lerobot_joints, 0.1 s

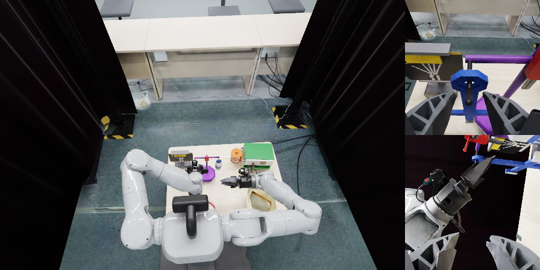R joints -72 -13 33 -95 104 42 61, 285 -162 260, 7 100 -6, 6 -7 -100, 40. L joints -7 -77 36 -117 -128 -33 78, 421 -9 223, 76 -1 -65, -1 -100 0, 33. Camera -155 -43 1414, 56 -1 -83, -5 -100 -2
{"right_j1.pos": -72.2, "right_j2.pos": -13.2, "right_j3.pos": 32.6, "right_j4.pos": -94.7, "right_j5.pos": 104.3, "right_j6.pos": 41.9, "right_j7.pos": 61.0, "right_grip.pos": 51, "left_j1.pos": -7.5, "left_j2.pos": -77.5, "left_j3.pos": 35.5, "left_j4.pos": -116.6, "left_j5.pos": -127.9, "left_j6.pos": -33.4, "left_j7.pos": 77.6, "left_grip.pos": 42}

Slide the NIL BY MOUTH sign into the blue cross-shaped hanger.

{"right_j1.pos": -72.2, "right_j2.pos": -13.2, "right_j3.pos": 32.6, "right_j4.pos": -94.7, "right_j5.pos": 104.3, "right_j6.pos": 41.9, "right_j7.pos": 61.0, "right_grip.pos": 52, "left_j1.pos": -8.3, "left_j2.pos": -77.6, "left_j3.pos": 35.2, "left_j4.pos": -118.5, "left_j5.pos": -128.0, "left_j6.pos": -34.2, "left_j7.pos": 79.2, "left_grip.pos": 76}
